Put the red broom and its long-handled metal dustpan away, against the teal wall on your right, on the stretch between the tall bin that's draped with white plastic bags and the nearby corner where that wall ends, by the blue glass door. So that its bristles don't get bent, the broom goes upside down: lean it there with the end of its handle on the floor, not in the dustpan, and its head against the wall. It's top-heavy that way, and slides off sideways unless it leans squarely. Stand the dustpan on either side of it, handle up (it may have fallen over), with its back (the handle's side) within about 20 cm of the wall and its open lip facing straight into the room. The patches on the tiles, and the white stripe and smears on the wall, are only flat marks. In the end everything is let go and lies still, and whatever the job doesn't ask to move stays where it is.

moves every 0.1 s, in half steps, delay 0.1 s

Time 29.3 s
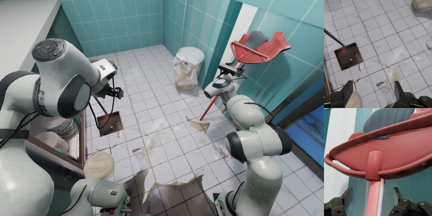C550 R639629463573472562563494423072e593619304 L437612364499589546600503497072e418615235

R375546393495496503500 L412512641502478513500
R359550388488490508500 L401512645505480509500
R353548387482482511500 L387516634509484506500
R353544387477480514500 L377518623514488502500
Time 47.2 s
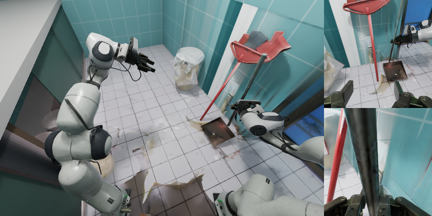C550 R647683416524540588597488479023e650616255 L489611423586551510511501401072e424612301

R486492520 L492498497
R481494513 L494498497
R484496511
R486494510
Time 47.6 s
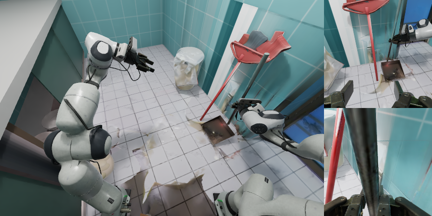C550 R647683417524540588597488479023e650616258 L488611423586551510511500401072e424612301

R488492510
R493494507
R495496505
hold
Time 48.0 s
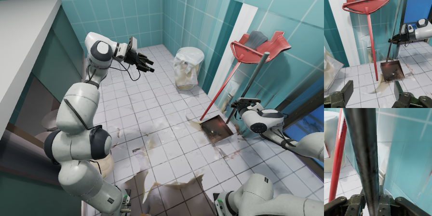C550 R645682419522540589597489480023e649615259 L488611423586551510511500401072e424612301

hold
hold
hold
hold
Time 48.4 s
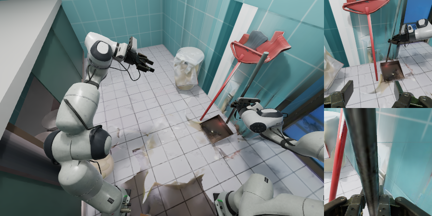C550 R645682419523540589597489480023e648615259 L488611423586551510511500401072e424612301

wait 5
R495510485
R487518471500498500490
R479538458
R475552447500496502490
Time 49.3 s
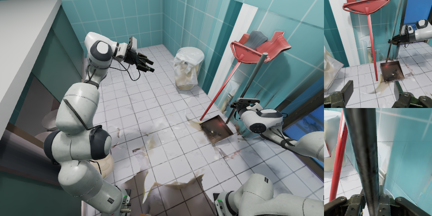C550 R644684418522540589598488481023e648615259 L488610423586551510511500401072e424612301

R488560465497498504490
R502560488495500505490
R512552510495502507490
R514544527493502507490
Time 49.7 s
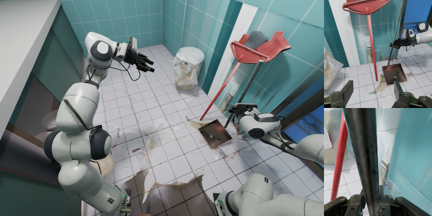C550 R644694414520544587598489483023e651616260 L488610423586551510511500401072e424612301

R509532532493500507490
R505528531493500505490
R500522520493500503490
R500518512
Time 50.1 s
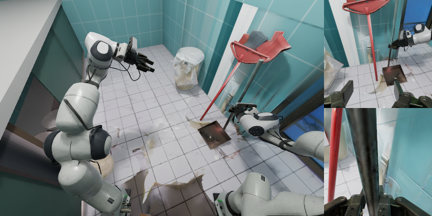C550 R645697418519546587598492483023e653617264 L488611423586551510511500401072e424612301

R497518504494500499540
R498518500494500499540
R498518500494500499540
R496522497494500499539
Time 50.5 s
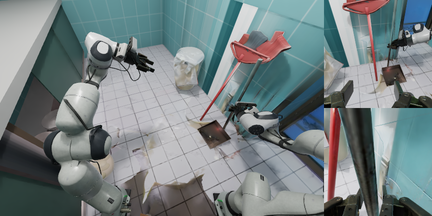C550 R645696420519545587598492483046e654618266 L488611423586551510511500401072e424612301

R497526493492500499526
R497528491492500499513
R499522494494502499500
R499516494
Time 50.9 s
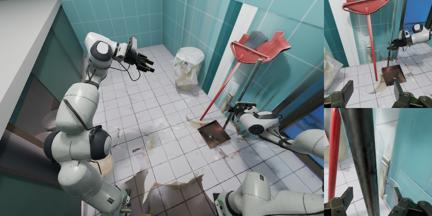C550 R645698420518547587598492484072e654617266 L488611423586551509511500401072e424612301

R499510496
R499506496
R501504496
hold
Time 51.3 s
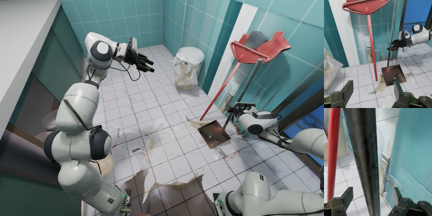C550 R645699419519548586598492483072e652617267 L488611423586551509511500401072e424612301

hold
R500490486
R497482473
R492470452
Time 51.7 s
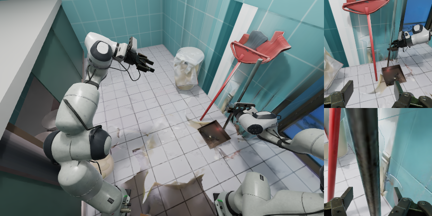C550 R644699419519548585598492483072e652616266 L488611423586551509511500401072e424612301

R489460433
R489456425
R487454423
R490462443
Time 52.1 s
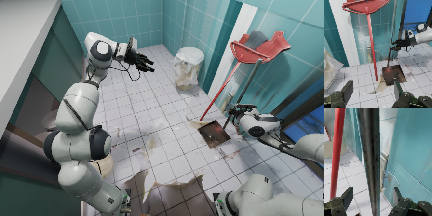C550 R643696410521550584598490481072e648615258 L488611423586551510511500401072e424612301

R492468462506496503500
R494474479505496505500
R492478486505496505500
R492480490506496503500
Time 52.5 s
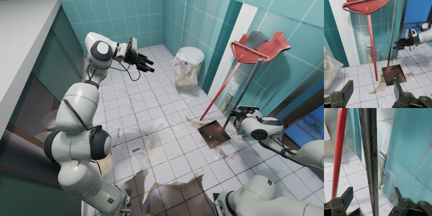C550 R643694406521550584598490482072e647615252 L488611423586551510511500401072e424612301

R492480490506496503500
R494482491504496503500
R497486493
R501492494
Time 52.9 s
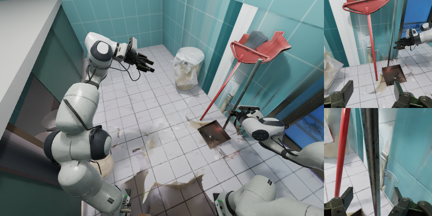C550 R642692406519549585598491483072e649616251 L488611423586551510511500401072e424612301

hold
hold
R498504502
R499504504
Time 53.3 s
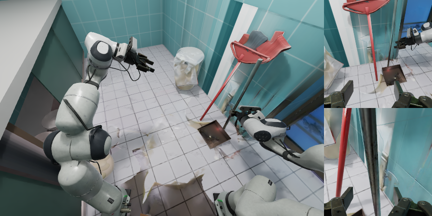C550 R642691405518548586598492484072e650617249 L488611423586551510511500401072e424612301

R501502504
R501502504
R501502504
R501502504
R501504504
R501504504
R501504504
R501504504
R501502504
R501502504
R501500504
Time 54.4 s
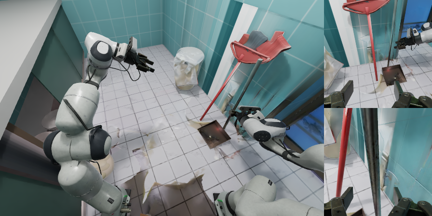C550 R642692405518548586598492484072e649617249 L488611423586551510511500401072e424612301

R501498504
R501496504
R500496502
R500498502
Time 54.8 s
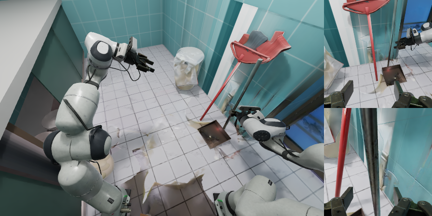C550 R642692405519548585598491483072e649616249 L488611423586551510511500401072e424612301

hold
hold
hold
hold
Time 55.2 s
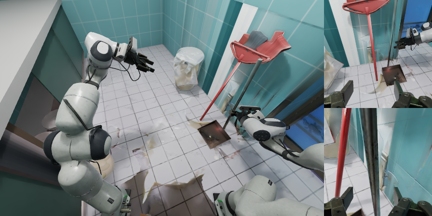C550 R642692405519548585598491483072e649616249 L488611423586551510511500401072e424612301

done
